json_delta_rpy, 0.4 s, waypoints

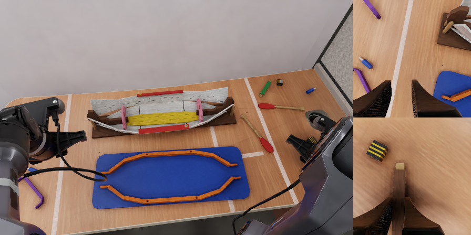R 203 -398 13, 22 -26 -94, -77 -64 0, 13. L 263 259 122, 32 13 -94, 23 -97 -5, 24. Camera -31 6 646, 56 -7 -83, -12 -99 0

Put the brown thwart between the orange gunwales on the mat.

{"right": {"position": {"x": -0.4, "y": 2.2, "z": 11.9}, "rotation": {"roll": 0.1, "pitch": 0.1, "yaw": 0.2}, "grip": 0.00}}
